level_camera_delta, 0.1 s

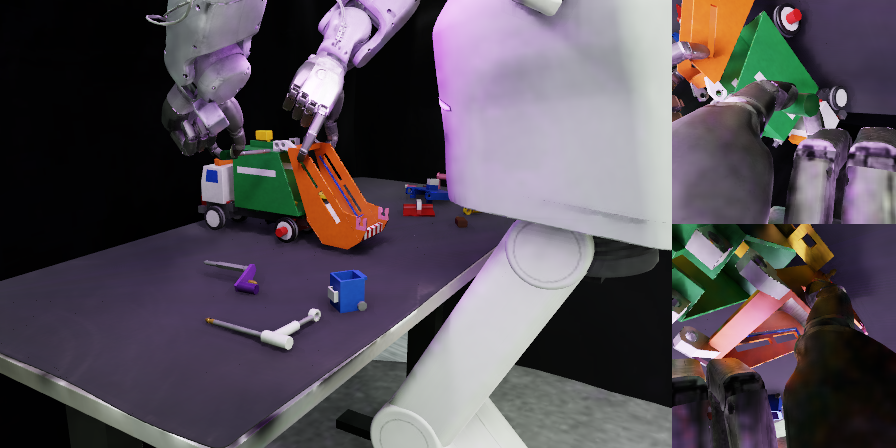R -45 164 1137, -22 96 15, 54 -1 84, 82, tips -50 -49 202, -52 -147 200, -18 -75 99, 1 -78 91, 19 -87 80. L -177 158 1024, 35 86 36, -87 16 46, 13, tips -39 85 193, -39 107 194, -17 75 101, 3 76 93, 21 82 84. Camera 338, 0 26 97, 100 0 0

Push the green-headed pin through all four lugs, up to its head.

R500501501495501493458t500500500i500500500 L500500500500500500487t500500500i500500500
